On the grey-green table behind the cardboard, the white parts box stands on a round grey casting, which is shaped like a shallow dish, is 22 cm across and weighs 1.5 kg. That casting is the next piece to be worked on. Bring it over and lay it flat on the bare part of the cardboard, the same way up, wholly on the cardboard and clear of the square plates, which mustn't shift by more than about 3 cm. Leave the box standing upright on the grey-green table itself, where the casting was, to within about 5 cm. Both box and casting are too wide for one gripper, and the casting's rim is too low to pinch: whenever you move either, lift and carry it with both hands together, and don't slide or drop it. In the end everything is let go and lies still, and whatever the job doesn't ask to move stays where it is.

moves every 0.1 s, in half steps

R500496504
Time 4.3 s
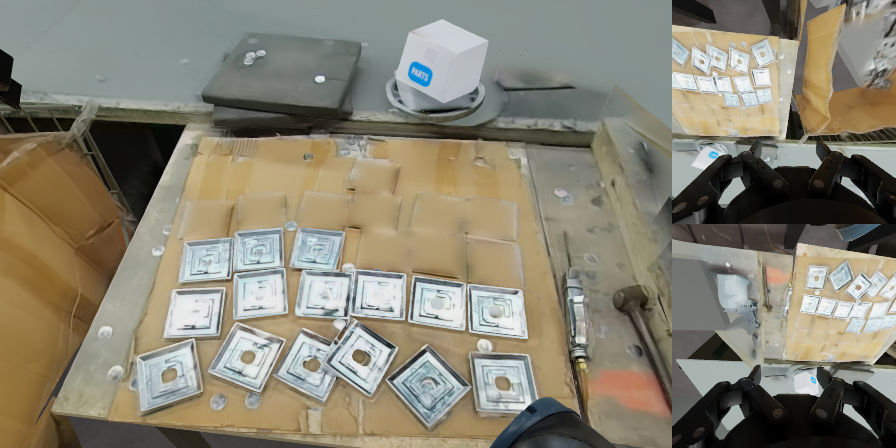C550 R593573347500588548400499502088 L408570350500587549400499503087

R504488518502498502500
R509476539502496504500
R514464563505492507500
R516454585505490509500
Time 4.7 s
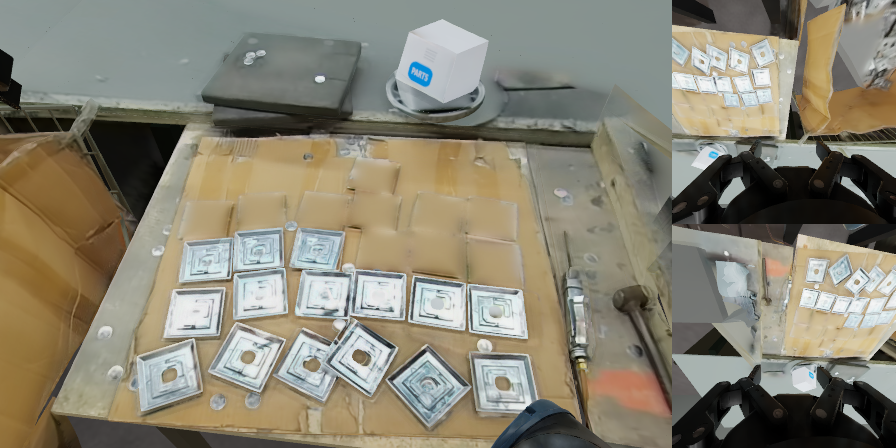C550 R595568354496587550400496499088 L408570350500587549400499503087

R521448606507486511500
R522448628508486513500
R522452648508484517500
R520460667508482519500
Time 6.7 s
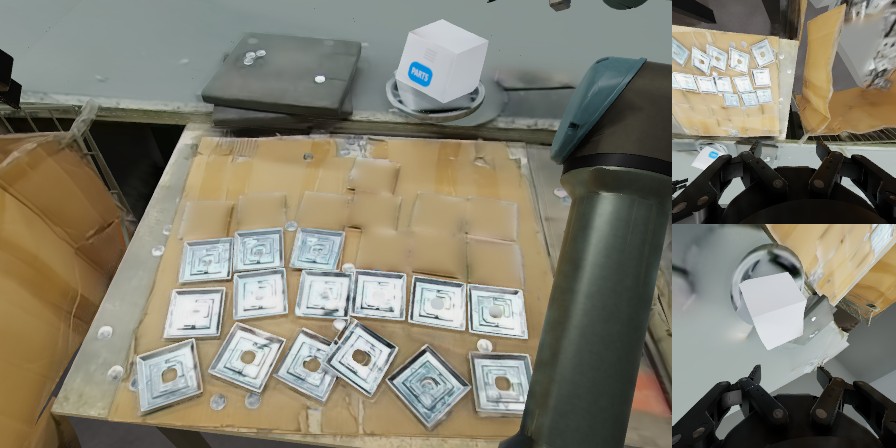C550 R562613493425553539434447446088 L408570350500587549400499503087

R451566528501492508500
R470542516499496506500
R487520508
R494508501
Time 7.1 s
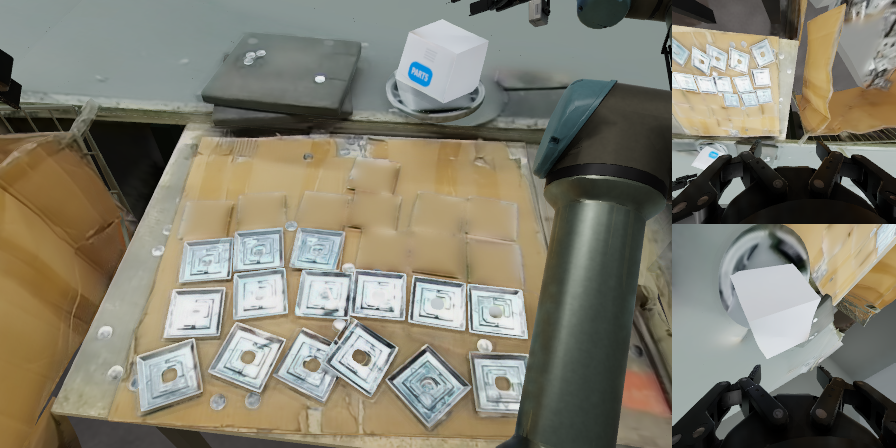C550 R557620496422551537437445445088 L408570350500587549400499503087

hold
hold
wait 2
L500498502
L505496509500496498500
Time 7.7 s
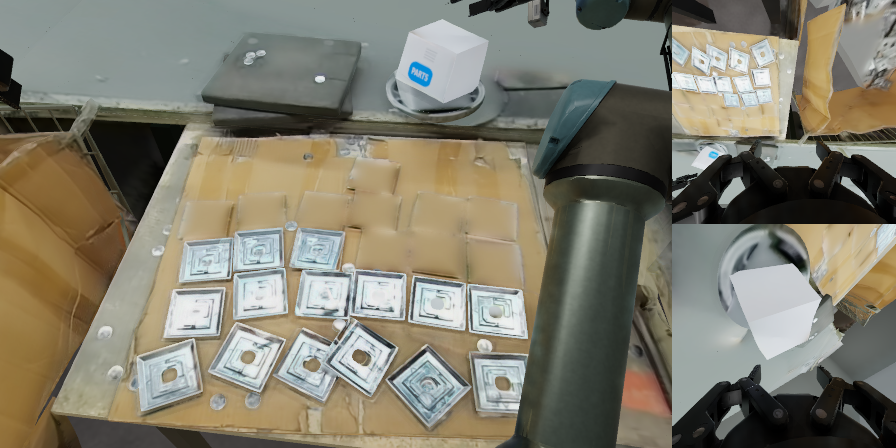C550 R557620496422551537437445445088 L408570350500587549400499503087

L508490519500492496500
L516484532501488494500
L519480542501486492500
L527476555501482490500
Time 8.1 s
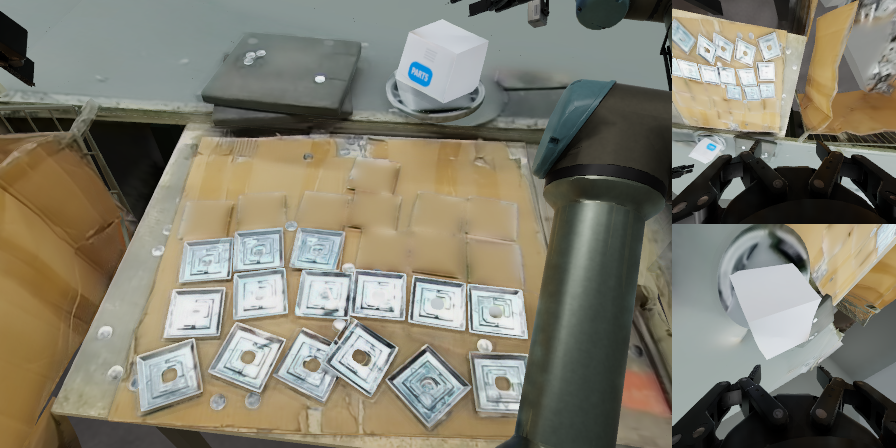C550 R557620496422551537437445445088 L411567356500587549400503495087

L532474565501478488500
L541472574500474486500
L546472581500470484500
L553472590500468484500
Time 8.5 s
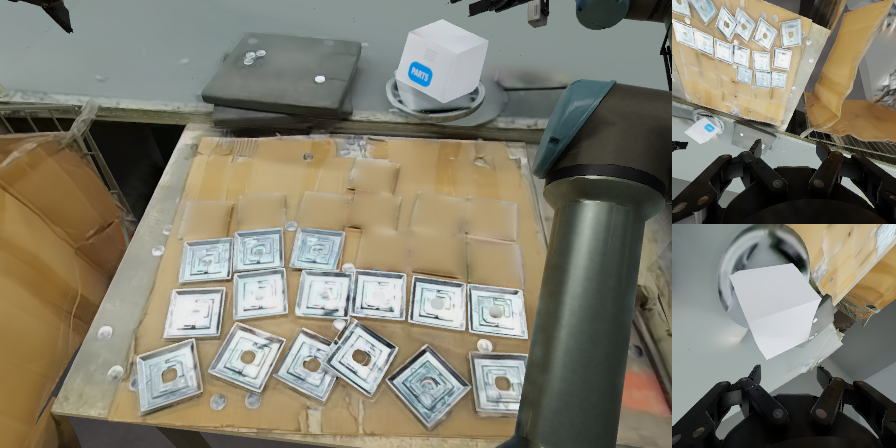C550 R557620496422551537437445445088 L418562370500587549403512478087

L558476598502466482500
L567478605502464480500
L574484612501462478500
L581488617501460478500
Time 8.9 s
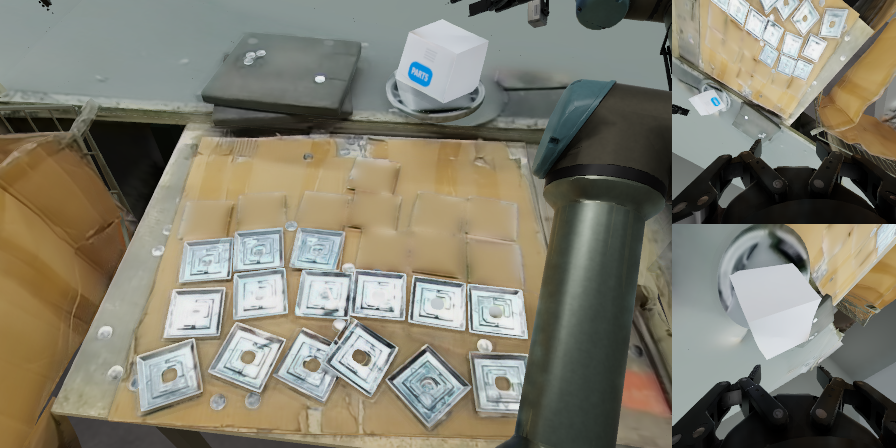C550 R557620496422551537437445445088 L429559386500587549411523460087

L587496620503458477500
L595502621503456477500
L602512623503456475500
L607520622503456475500
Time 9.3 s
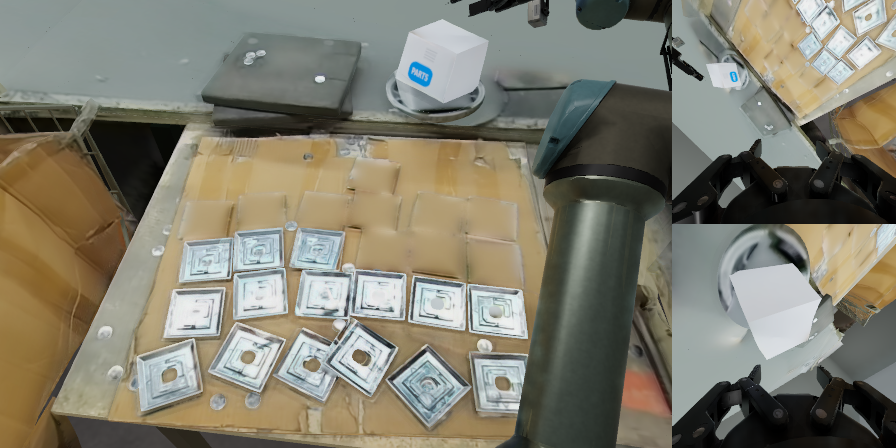C550 R557620496422551537437445445088 L448560411499586551433537436087

L611528621503456473500
L617536619503456473500
L621546614503456473500
L624556610503456473500
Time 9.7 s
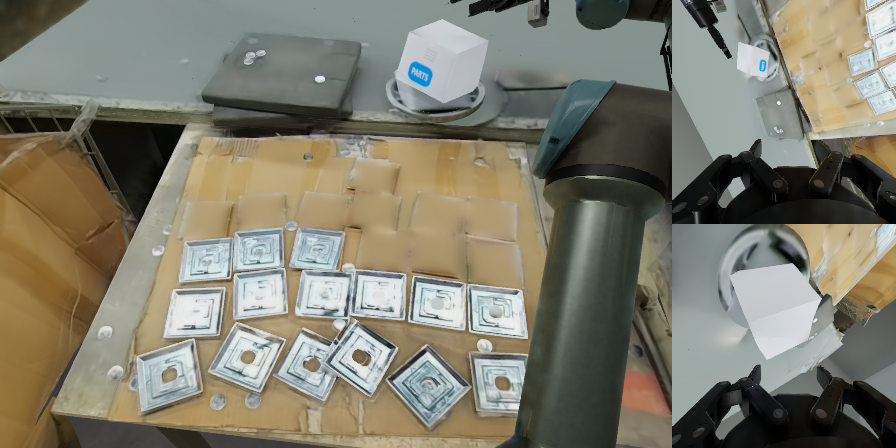C550 R557620496422551537437445445088 L469567432499586552460547421087

L623562604503456473500
L622570596503456473500
L623576588503458473500
L623580580503458473500
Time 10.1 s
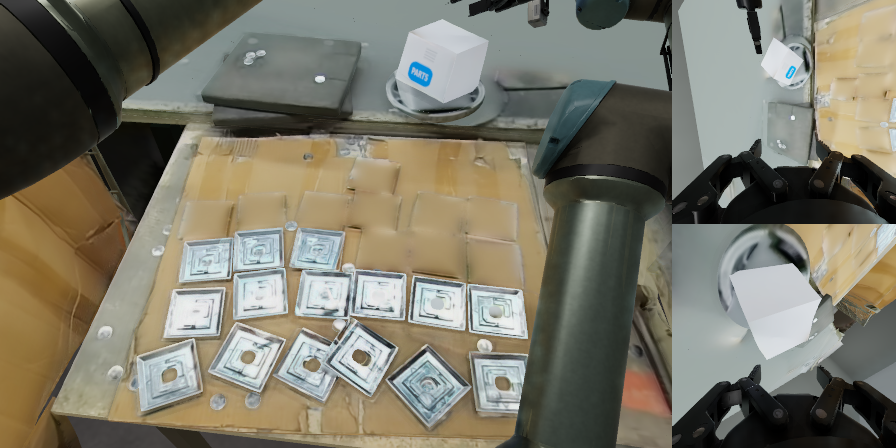C550 R557620496422551537437445445088 L492579450499585553492553415087

L618584574503460473500
L613586565503462475500
L608588557503464477500
L603588548503466477500
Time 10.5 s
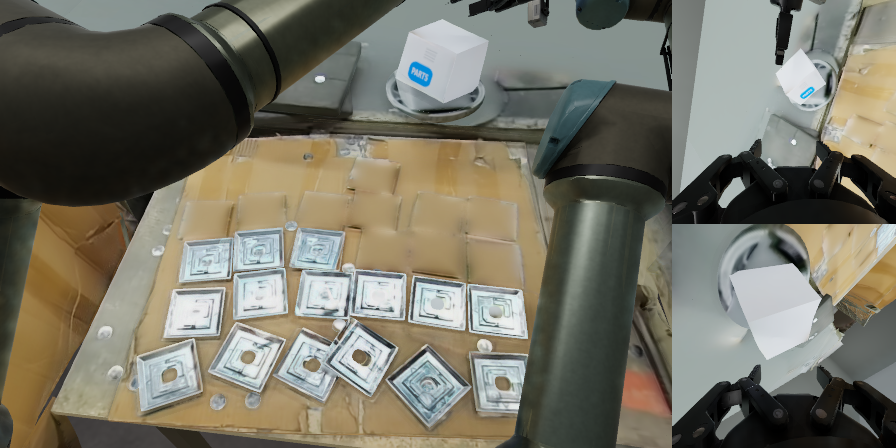C550 R557620496422551537437445445088 L512595461499584554520553418087

L594586541504468479500
L585582534504470479500
L578576529504474481500
L569572524502476484500
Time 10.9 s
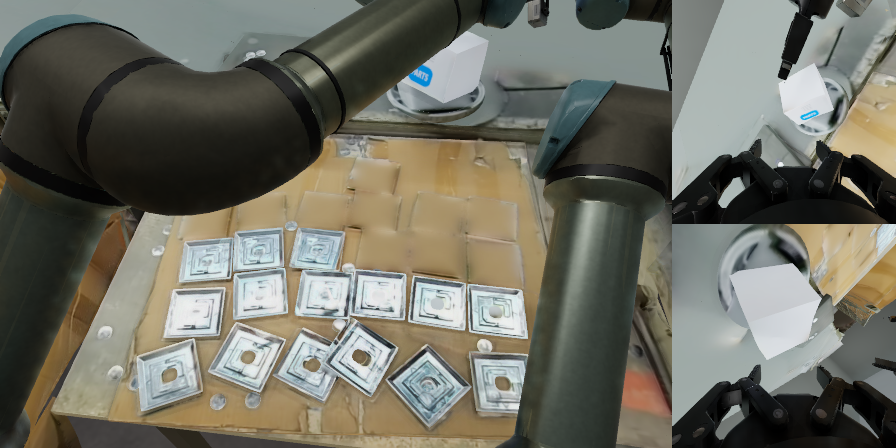C550 R557620496422551537437445445088 L527610467500583556542551425087

L560564517503480488500
L550554514501482490500
L539544509501486490500
L527532507501490492500
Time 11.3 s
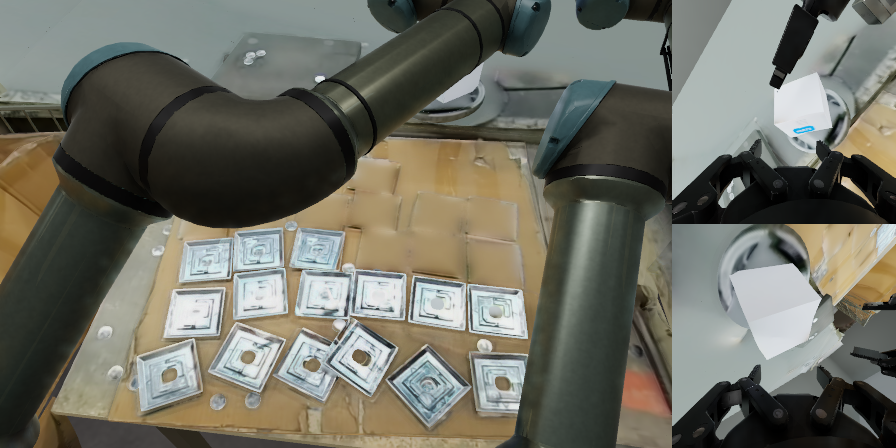C550 R557620496422551537437445445088 L536619470499582557553548430087

L516522502502494496500
L510510501
L504506502
hold
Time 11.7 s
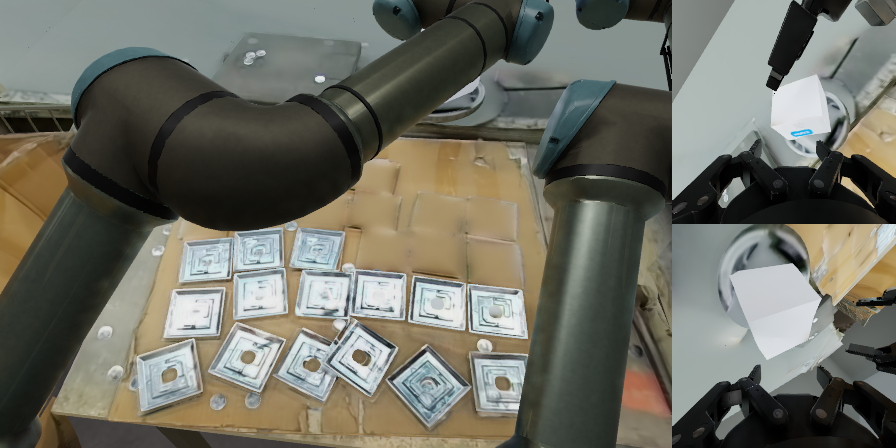C550 R557620496422551537437445445088 L537620470499582557555548431087

hold
hold
R500506500 L502512502500500500494
R500512500 L502518502500500500494
R500520498 L504528503500500500461
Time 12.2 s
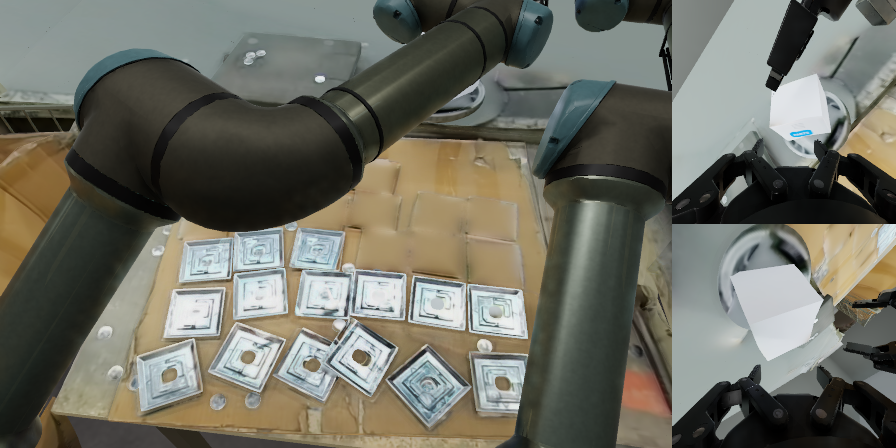C550 R557622496422551537437445445088 L537622470499582557555548432082

R498524498 L506532503498500500466
R498524498 L507536505500500500467
R498516500 L509532505500500500482
R500518498 L506530503
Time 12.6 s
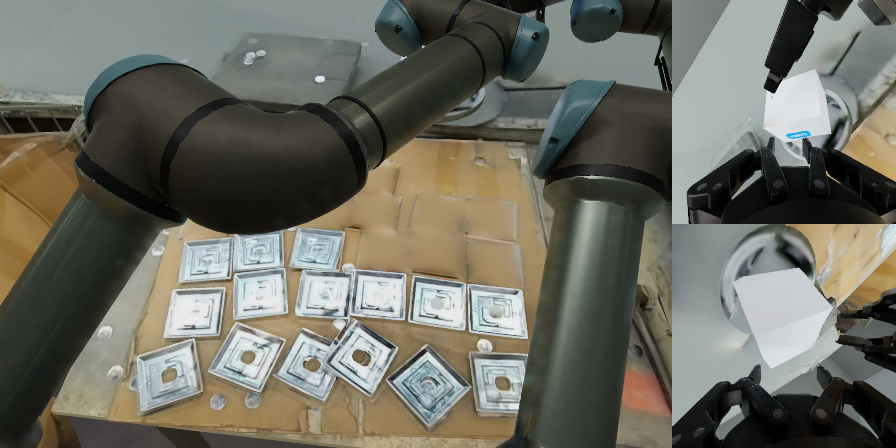C550 R557626496422551537437445445088 L538628471499582557555548431048

R500518498 L506528503
R500518498 L504522503
R500512500 L504524503
R500512500 L504520503
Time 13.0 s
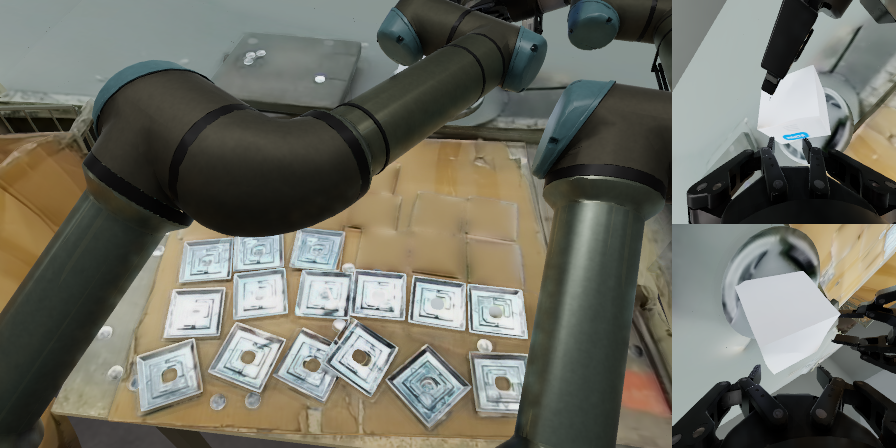C550 R557629496422551537437445445088 L539632472499582557555548431048

R500512498 L504518503
R498510498 L504514502
R498508498 L504510503500500500493
R498502498 L504508503500500500493
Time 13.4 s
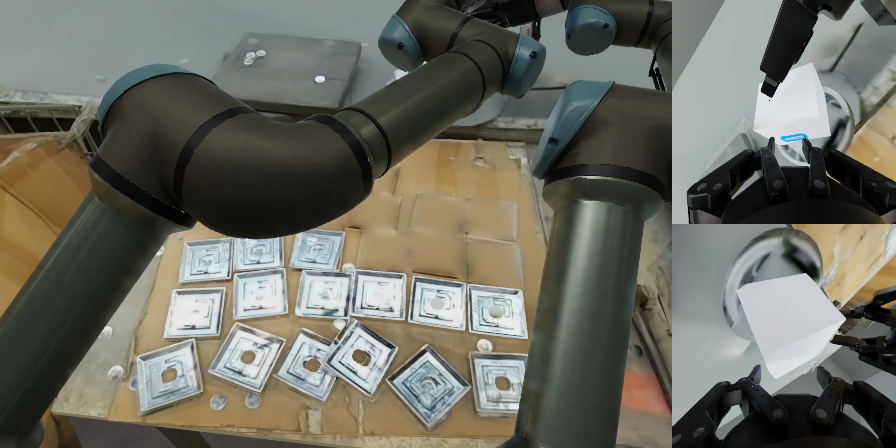C550 R556632495422551537438445445088 L540635472499582557555548431045

R498504496 L505510505500500500493
R498502496 L504510503
R498496498 L504510503
R498496498 L504508502
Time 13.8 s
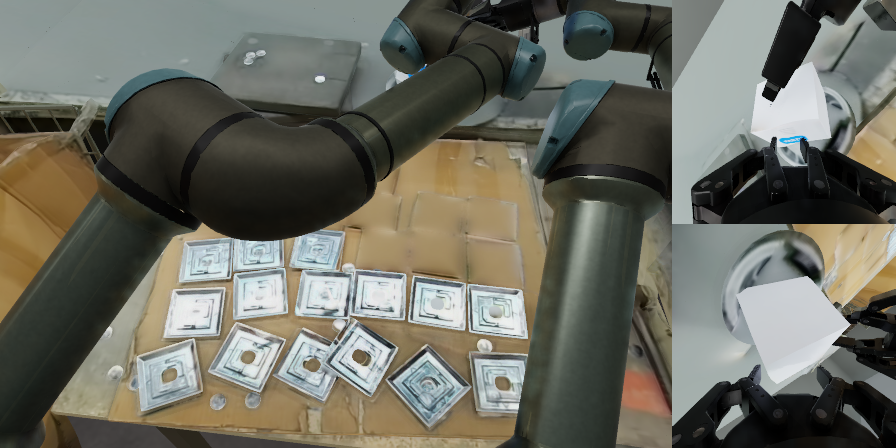C550 R556634495422551537438444445088 L541636473499582557555548431041

R498494498 L502506502
R498492496 L504502503
R498490496 L504502503
R496492497 L505502505
